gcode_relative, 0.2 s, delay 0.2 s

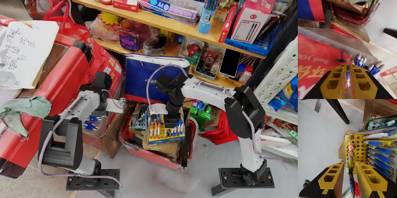R 219 10 62, -31 25 -92, 95 16 -28, 24. L 292 293 68, 26 13 -96, -97 3 -25, 6. Camera -158 87 959, 49 0 -87, -1 -100 0

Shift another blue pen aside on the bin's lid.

T1 G91 G1 X0.0 Y0.0 Z0.0 A0.0 B0.0 C0.0 S24.0
T2 G91 G1 X1.1 Y-0.2 Z0.7 A0.0 B-0.3 C0.0 S0.6
